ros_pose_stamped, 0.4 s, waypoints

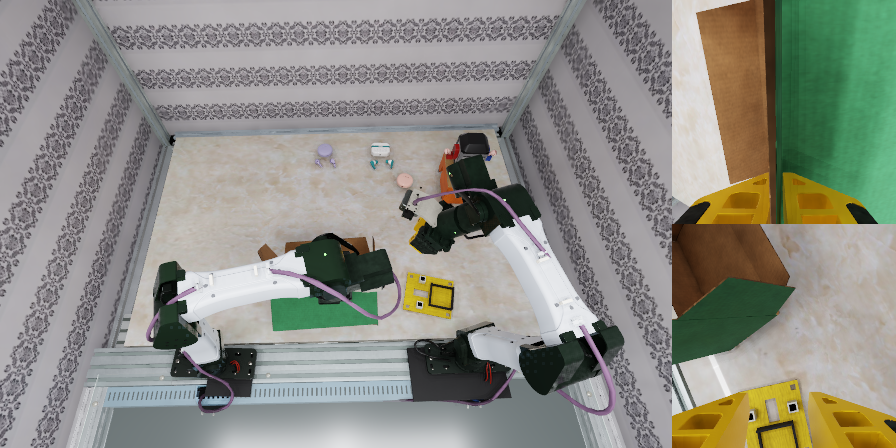R 218 -171 246, 20 50 -84, 90 -43 -4, 30. L 147 9 212, 46 0 -89, -89 -1 -46, 3. Camera -151 2 956, 49 0 -87, -2 -100 -1
right_pose: {position: {x: 0.2180, y: -0.1715, z: 0.2463}, orientation: {x: -0.814, y: -0.508, z: -0.227, w: 0.167}}
right_gripper: {position: 0.0299}
left_pose: {position: {x: 0.1467, y: 0.0095, z: 0.2122}, orientation: {x: -0.690, y: 0.684, z: -0.168, w: 0.166}}
left_gripper: {position: 0.0027}

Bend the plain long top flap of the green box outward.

right_pose: {position: {x: 0.2242, y: -0.1718, z: 0.2440}, orientation: {x: -0.821, y: -0.500, z: -0.228, w: 0.150}}
right_gripper: {position: 0.0304}
left_pose: {position: {x: 0.0881, y: -0.0027, z: 0.1830}, orientation: {x: -0.667, y: 0.689, z: -0.222, w: 0.178}}
left_gripper: {position: 0.0000}
